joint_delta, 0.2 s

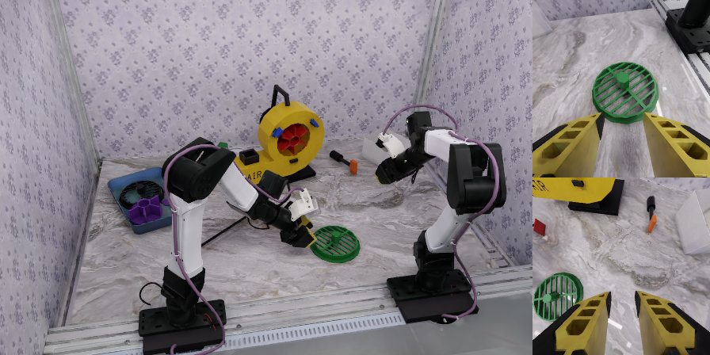R joints -8 68 47 -37 -21 -29, 302 -285 148, 54 28 -79, 45 -89 -1, 28. L joints -50 101 41 15 33 32, 201 -51 56, 1 -80 -60, -100 4 -6, 47. Camera -735 226 941, 80 -13 -58, -16 -99 0

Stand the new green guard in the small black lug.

R500500500500500500501 L494491515523500498501
